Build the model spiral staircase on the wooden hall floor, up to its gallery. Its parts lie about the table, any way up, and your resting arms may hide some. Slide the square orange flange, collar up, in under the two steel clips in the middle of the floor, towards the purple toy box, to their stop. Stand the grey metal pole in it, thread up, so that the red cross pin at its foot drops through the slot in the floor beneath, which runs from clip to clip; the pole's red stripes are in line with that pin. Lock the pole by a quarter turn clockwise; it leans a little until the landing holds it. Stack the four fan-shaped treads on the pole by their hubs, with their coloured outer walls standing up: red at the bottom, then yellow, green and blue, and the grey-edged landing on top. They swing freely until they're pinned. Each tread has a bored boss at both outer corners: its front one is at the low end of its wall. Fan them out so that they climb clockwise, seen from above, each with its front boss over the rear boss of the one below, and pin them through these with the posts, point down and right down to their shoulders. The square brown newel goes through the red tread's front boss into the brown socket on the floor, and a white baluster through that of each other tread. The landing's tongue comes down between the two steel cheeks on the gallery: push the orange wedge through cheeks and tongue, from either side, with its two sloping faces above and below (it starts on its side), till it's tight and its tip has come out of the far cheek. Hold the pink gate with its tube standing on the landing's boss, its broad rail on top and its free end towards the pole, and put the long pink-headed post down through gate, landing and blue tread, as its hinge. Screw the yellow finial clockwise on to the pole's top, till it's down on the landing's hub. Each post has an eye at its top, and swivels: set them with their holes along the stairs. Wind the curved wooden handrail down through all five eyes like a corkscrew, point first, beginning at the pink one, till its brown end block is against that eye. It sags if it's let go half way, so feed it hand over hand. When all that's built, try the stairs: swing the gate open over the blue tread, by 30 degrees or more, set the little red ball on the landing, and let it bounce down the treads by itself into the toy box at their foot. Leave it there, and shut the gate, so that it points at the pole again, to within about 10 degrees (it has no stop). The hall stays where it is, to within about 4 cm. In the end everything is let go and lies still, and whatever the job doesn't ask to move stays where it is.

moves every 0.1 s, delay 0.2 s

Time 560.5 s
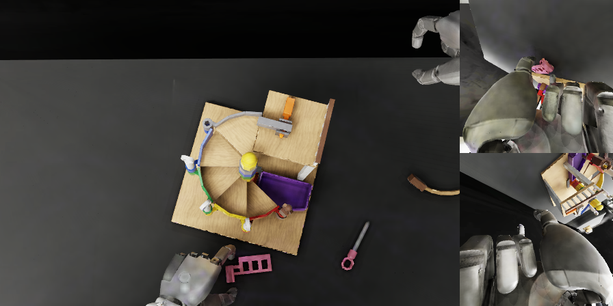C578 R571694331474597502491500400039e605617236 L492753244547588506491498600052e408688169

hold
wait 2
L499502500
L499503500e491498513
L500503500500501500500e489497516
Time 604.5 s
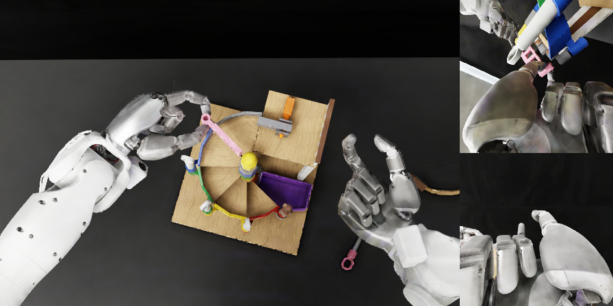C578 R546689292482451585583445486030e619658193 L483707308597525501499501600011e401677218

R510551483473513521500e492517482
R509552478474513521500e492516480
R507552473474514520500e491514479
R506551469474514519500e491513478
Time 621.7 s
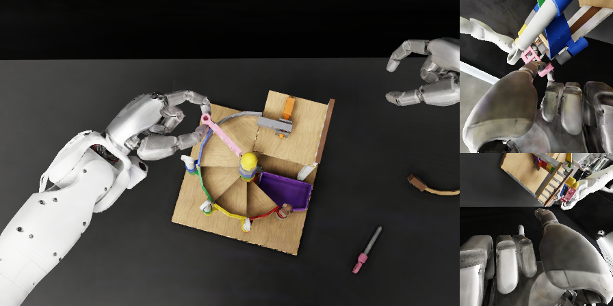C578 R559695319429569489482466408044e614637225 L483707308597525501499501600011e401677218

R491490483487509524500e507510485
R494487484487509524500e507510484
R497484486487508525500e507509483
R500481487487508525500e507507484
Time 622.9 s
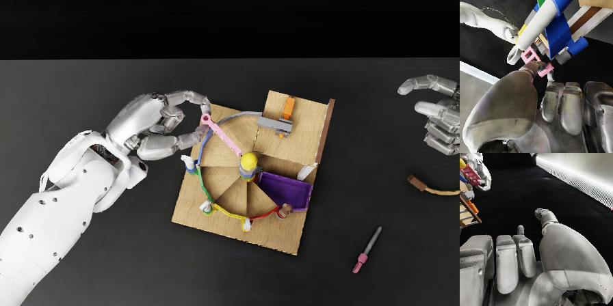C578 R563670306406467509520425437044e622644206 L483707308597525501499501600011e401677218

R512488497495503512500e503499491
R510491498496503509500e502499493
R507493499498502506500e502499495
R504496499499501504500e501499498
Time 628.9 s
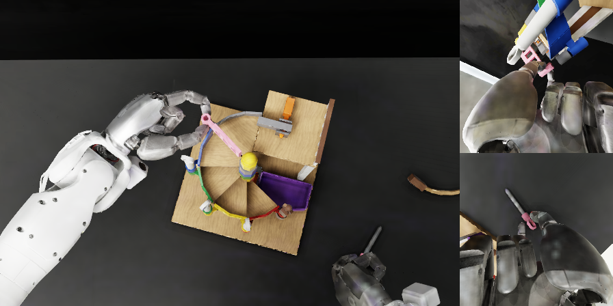C578 R558753248536576554583501444024e598676155 L483707308597525501499501600011e401677218

R501502502e494504498
R501502502e494504497
R502503502
R502503502
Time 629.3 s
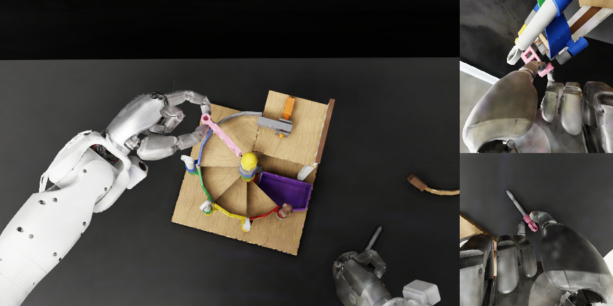C578 R558753249536576554582501443024e597676155 L483707308597525501499501600011e401677218

R501502503
R501501502
R501501501
R501502501
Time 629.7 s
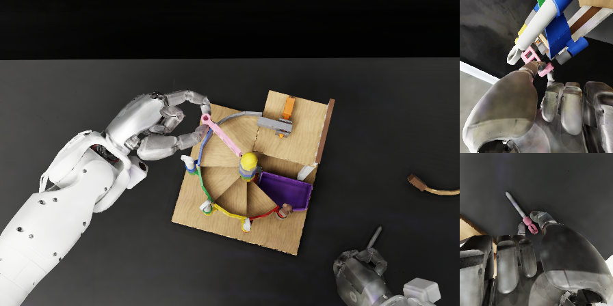C578 R559754250536576554583501444024e597677155 L483707308597525501499501600011e401677218

R500502501
hold
R500501501
hold
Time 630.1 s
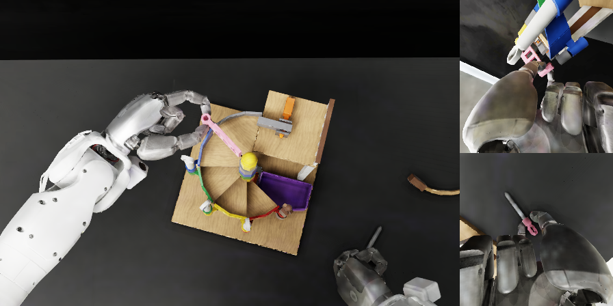C578 R559755250536576554582501443024e597677155 L483707308597525501499501600011e401677218

R500501500
hold
hold
hold
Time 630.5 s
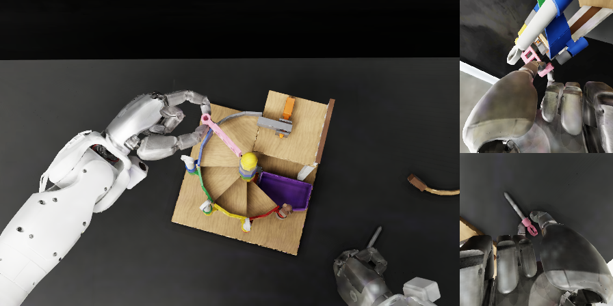C578 R559756250536576554582501443024e596678155 L483707308597525501499501600011e401677218

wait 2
R500500501501500500478
R500500501501500500478
R500500500500500500492
R500500500500500500492
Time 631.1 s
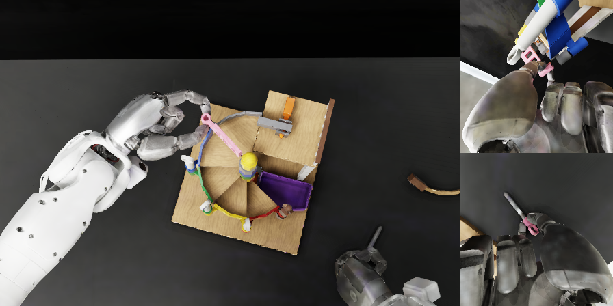C578 R559756250536576554583501444011e597677155 L483707308597525501499501600011e401677218

R500500500500500500492
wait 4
R500494500
R500487500
R500470499
R500455499
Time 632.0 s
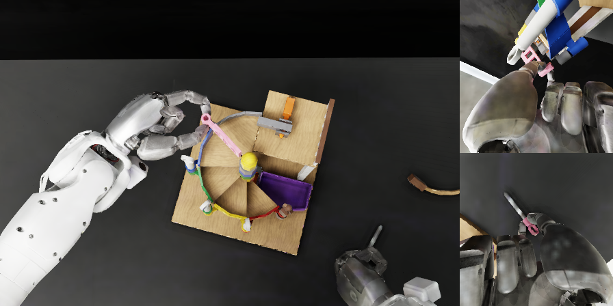C578 R559750250536576555583502444011e598675154 L483707308597525501499501600011e401677218

R501463499
R501473499
R500486499
R500498499
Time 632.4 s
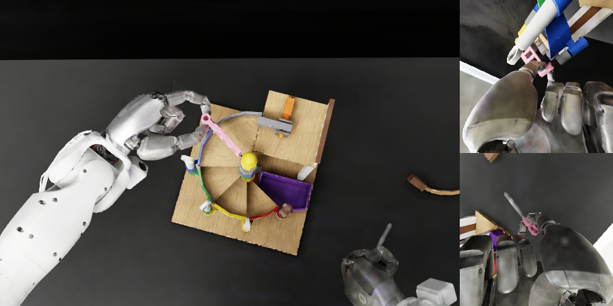C578 R559736250536576555583502444011e601671153 L483707308597525501499501600011e401677218

hold
hold
R498493496
R496486493
R496483492
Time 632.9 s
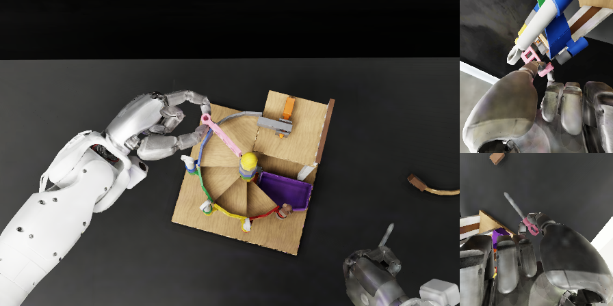C578 R558734250536576555583502444011e602670152 L483707308597525501499501600011e401677218

R495482491
R497490495e508491502
R500499499e507495505
hold
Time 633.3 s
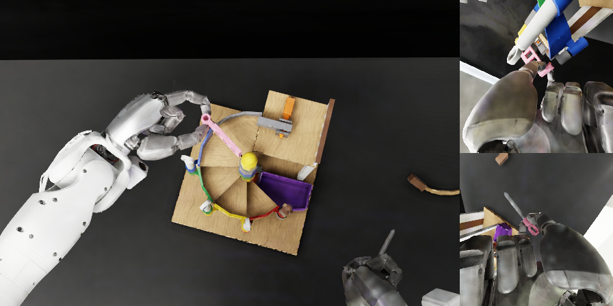C578 R557728247536576554582501443011e603667150 L483707308597525501499501600011e401677218

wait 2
R500499501e500500501
R500497504502499499492e500502502
R499496510504499498492e500504504
R498493515507498497492e500506507
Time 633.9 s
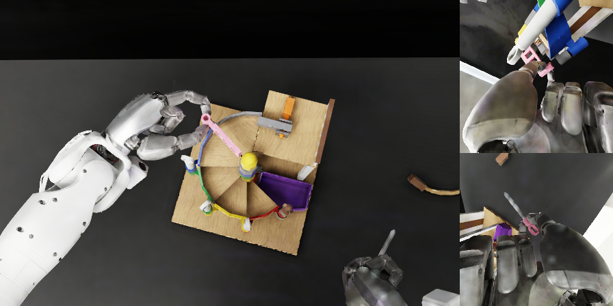C578 R557727248536574556583502444011e604667152 L483707308597525501499501600011e401677218

R498490520509498496492e499507508
R497488523511497496492e499509510
R496484527513496495492e499509511
R494480530514496494492e499511514
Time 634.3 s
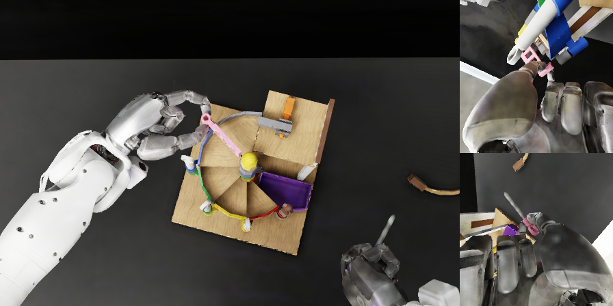C578 R556724256538565566585504447011e604669155 L483707308597525501499501600011e401677218

R492475533516495494492e498512516
R490472534518494493492e498511518
R487468535520494492492e499511520
R484462535522493492492e498511523
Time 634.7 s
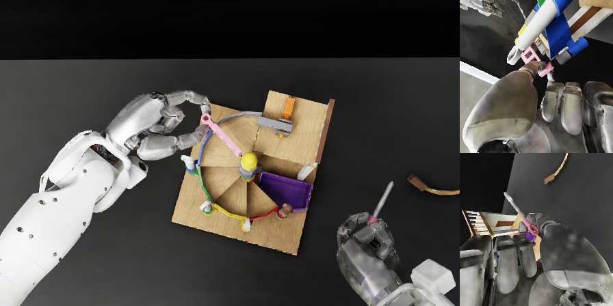C578 R552712271537539584590507457011e604675163 L483707308597525501499501600011e401677218

R482458534523492491492e498511524
R478455531524492490492e498510526
R474451528525491490492e498509529
R471447524526490489492e498507530
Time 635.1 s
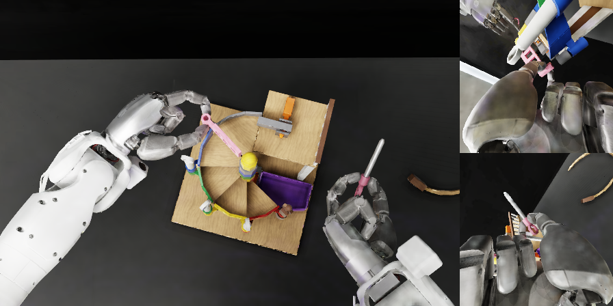C578 R545697284530506595595507469011e603679172 L483707308597525501499501600011e401677218

R467445519527489488492e497506532
R463445514528489487492e497504534
R460445508529488486492e497502535
R458446502529488485492e497499535
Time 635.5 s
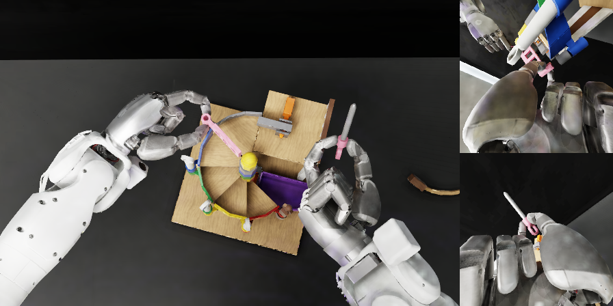C578 R530674293512463592599497486011e602681186 L483707308597525501499501600011e401677218

R456450495529488484492e497496536
R454455489530487483492e497493537
R453461485530487482492e497491537
R454467481530488480492e496488536
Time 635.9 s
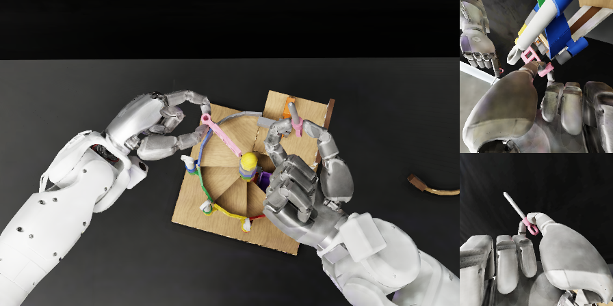C578 R511653292481427566597475500011e601680202 L483707308597525501499501600011e401677218

R455474478530489479492e497485535
R457482477530489479492e496483535
R460490477530490478492e496480533
R464498479529491477492e497478531
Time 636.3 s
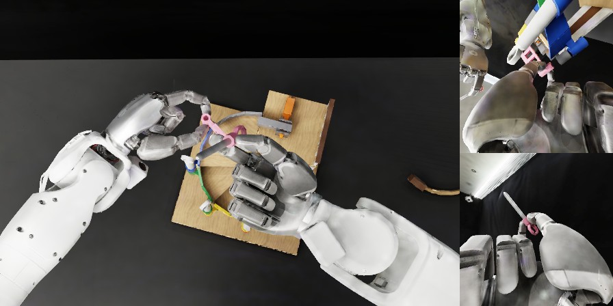C578 R491641283447418522584445498011e600673217 L483707308597525501499501600011e401677218

R468504482529492476492e497476529
R473510486529494476492e496474528
R478514492528495476492e497472525
R483517498527496476492e496471523
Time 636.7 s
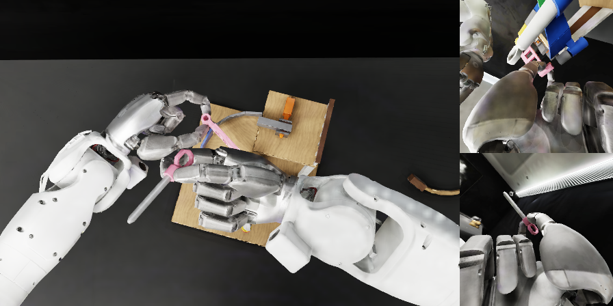C578 R476644275417448478556422473011e598662231 L483707308597525501499501600011e401677218

R488518503527498477492e496470521
R493518509527499477492e496470518
R498516515526500478492e496470516
R502514520525501479492e496470513
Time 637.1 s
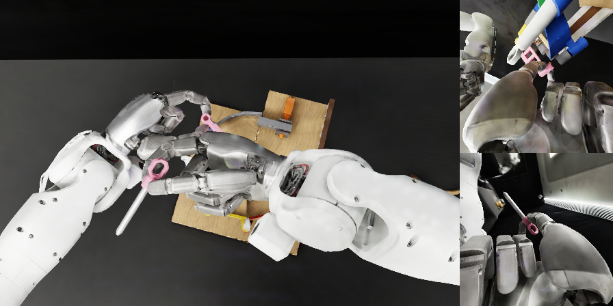C578 R471651276408488464531422446011e597651239 L483707308597525501499501600011e401677218

R505511524525502480492e496471511
R508507526524503481492e497471509
R510503528522504482492e497472507
R512499529521504484492e497474505
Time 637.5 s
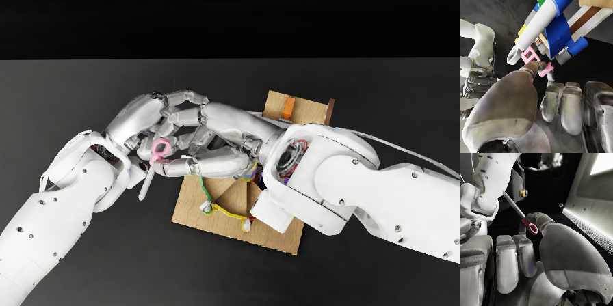C578 R473656286410531470507442419011e595638244 L483707308597525501499501600011e401677218

R513496528520504485492e497476504
R513494527518504487492e497478503
R512491525516504489492e497480502
R511490523515504490492e498482501
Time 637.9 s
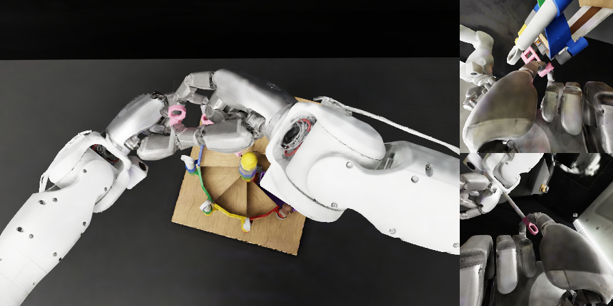C578 R479655299420559491490472405011e594627246 L483707308597525501499501600011e401677218

R510490520513503491492e498484500
R509490516510503493492e499487500
R507492512508502495492e499490499
R505494509506501496492e499493500
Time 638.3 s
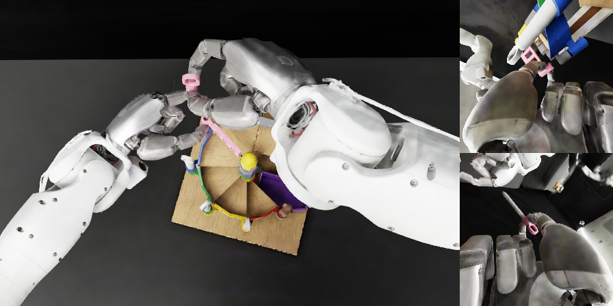C578 R483651306427569505483489402011e593621246 L483707308597525501499501600011e401677218

R503496505503501498492e500496500
R501499501e500499500
hold
hold
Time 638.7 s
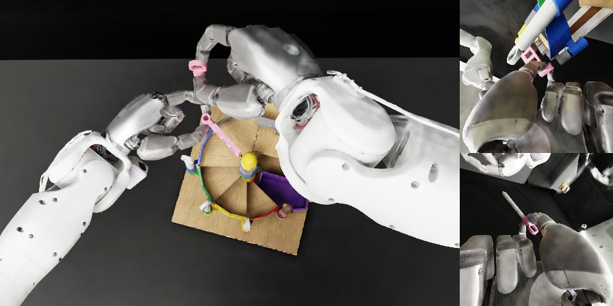C578 R485650309430571510481495402011e593621246 L483707308597525501499501600011e401677218

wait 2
R500530504e497512503
R500588504e491535508
R499599496e489539507
R498548493e494520503
R499508498
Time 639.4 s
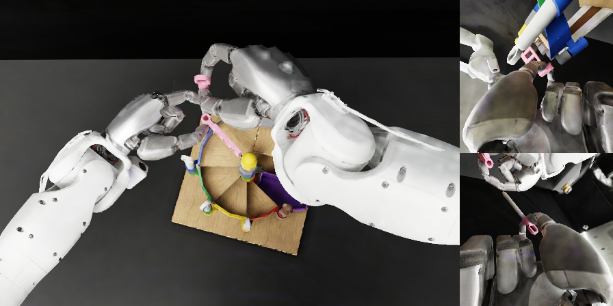C578 R485677309430571511481496402011e591627248 L483707308597525501499501600011e401677218

hold
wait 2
L500501501500499500493
L500503501
L500503501500498500493
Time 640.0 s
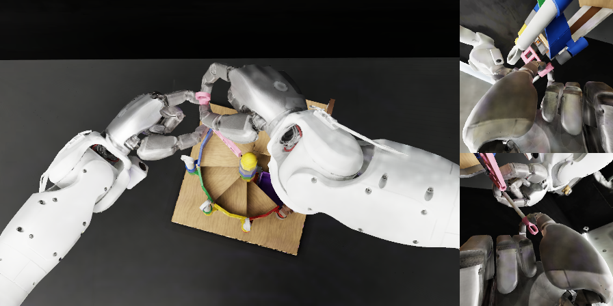C578 R485680309430571510481495402011e590631248 L483707308597525501499501600011e402677218

L500503501
L500504500499498500493
L500503501
L500503501500499500493
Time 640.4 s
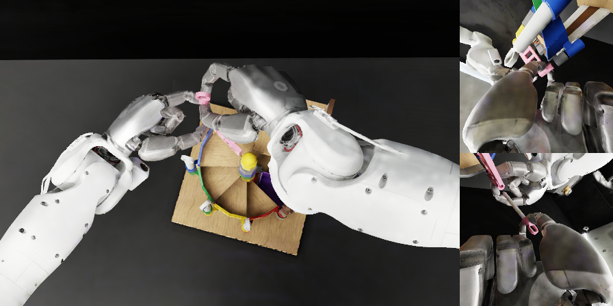C578 R485680309430571510481495402011e590631248 L484708308597526503496501600011e402678218

hold
L500502500
L500503500
L501503500
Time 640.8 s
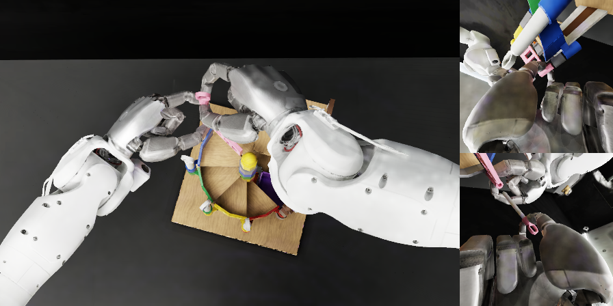C578 R485680309430571510481495402011e590631248 L483709309597525504495501600011e402678217

L501503500
L500503500
L500502500e502504496
L500500500
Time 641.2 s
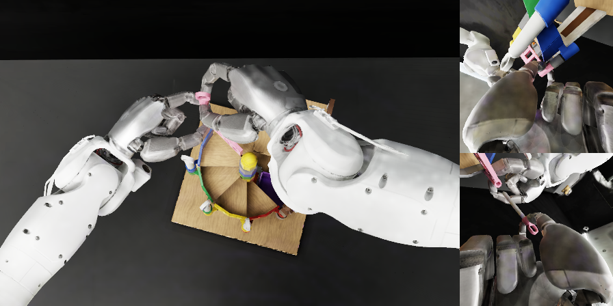C578 R485680309430571510481495402011e590631248 L484710309597525504495501600011e403679217

L500500500
hold
hold
R500501500
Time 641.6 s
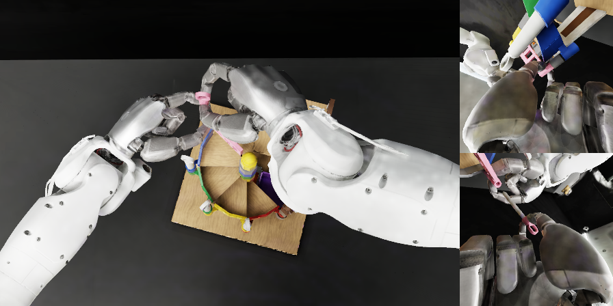C578 R485680309430571510481495402011e590631248 L484710309597525504495501600011e403680217

R499503500
R499504499
R499503499501500500492
R500502500e496490503
R499503500e495489503
R498501500
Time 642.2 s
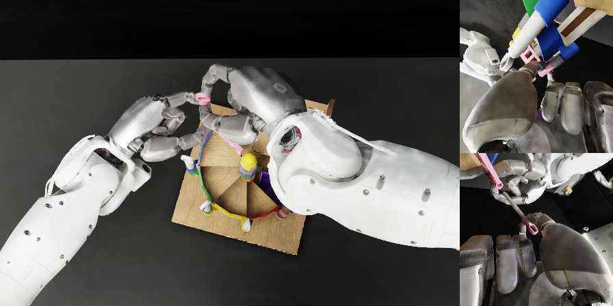C578 R485682309430571511481496402011e590631249 L484710309597525504495501600011e403680217

R499503499500501501492
R500504500
R500503500e496492502
R499502500e495490503
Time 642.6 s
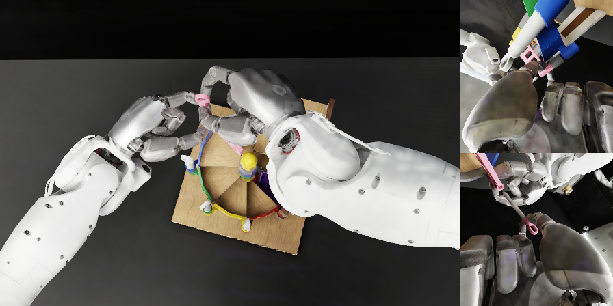C578 R484683309430570512480496402011e588629249 L484710309597525504495501600011e403680217

R499501500
R500503500
R499503500501500500492
R499504500
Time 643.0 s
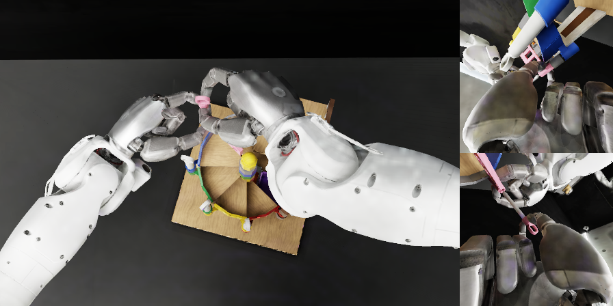C578 R484684309430570512480496402011e587627250 L484710309597525504495501600011e403680217

R500504500e495494502
R500503500e495493502
R499501500
R499503499
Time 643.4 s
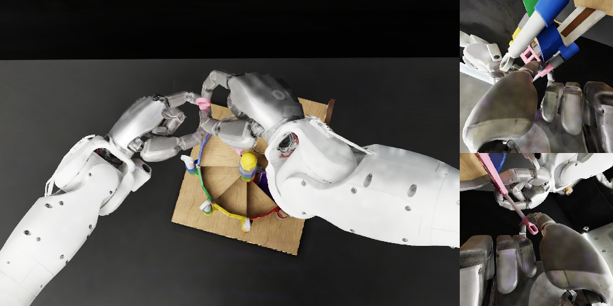C578 R484685309430570512480497402011e586626250 L484710309597525504495501600011e403680217

R499503500
R500504500
R500500500
R500500500
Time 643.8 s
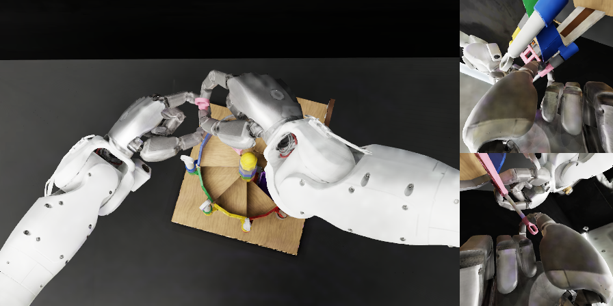C578 R484687309430570512480497402011e586626251 L484710309597525505495501600011e403680217

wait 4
R500498500
R500496500
R500495500
R500494500
R500496500
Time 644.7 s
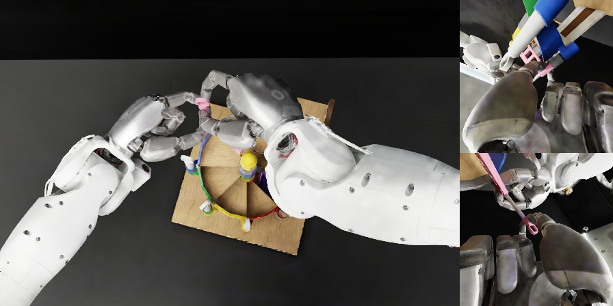C578 R484685309430570512480497402011e586626251 L484710309597525505495501600011e403680217

Re498494501
Re497494501
hold
hold
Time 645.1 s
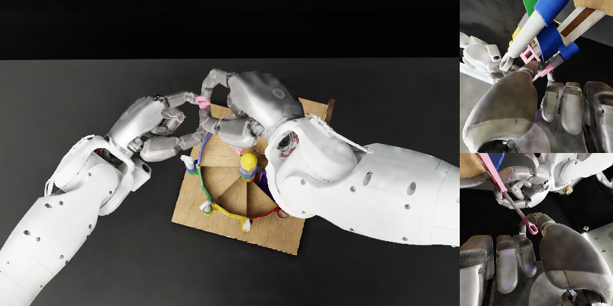C578 R484684309430570512480497402011e585624251 L484710309597525505495501600011e403680217

hold
R500501500
R500503500
R500504500
R500504500499500500492
R500504500e495495502
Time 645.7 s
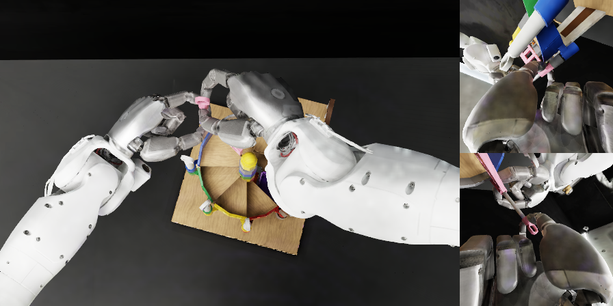C578 R484686309430570512480497402011e585624251 L484710309597525505495501600011e403680217

R500504499499501499492e495493502
R500503499
R500503500
R500504500
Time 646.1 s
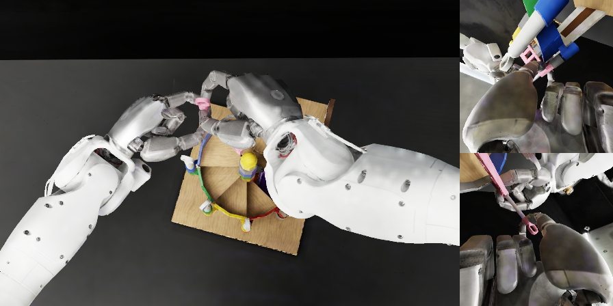C578 R484687309430570512479496402011e584623251 L484710309597525504495501600011e403680217

R500504499
R500504499
R500505500
R500505500
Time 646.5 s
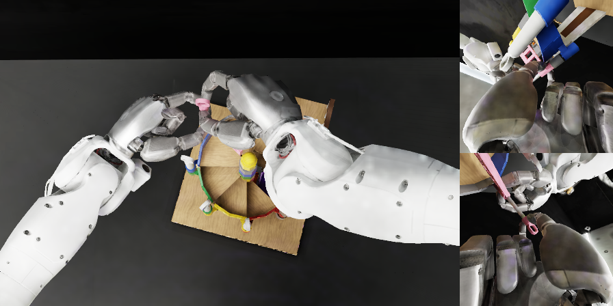C578 R484688309430570512479496402011e583623252 L484710309597525504495501600011e403680217

R500504499e496496501
R500504499e496496501
R500504499
R500504499
